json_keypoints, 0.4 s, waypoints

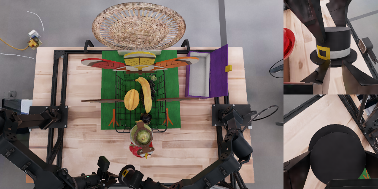R -264 31 203, 8 74 -67, 60 50 63, 61. L -251 103 224, -10 -74 -66, -94 28 -17, 13. Camera -2 -3 920, 13 -1 -99, 0 -100 1
{"right": {"points": [-273.6, -58.5, 282.9, -288.0, 10.4, 177.5, -239.1, 50.7, 228.5]}, "left": {"points": [-238.7, 191.8, 303.8, -266.7, 107.6, 221.3, -235.9, 98.4, 226.7]}}

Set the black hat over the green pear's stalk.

{"right": {"points": [-275.6, -50.4, 283.0, -275.1, 28.5, 190.4, -251.6, 48.5, 216.4]}, "left": {"points": [-238.6, 191.7, 303.7, -266.1, 107.4, 221.4, -236.3, 98.5, 226.6]}}
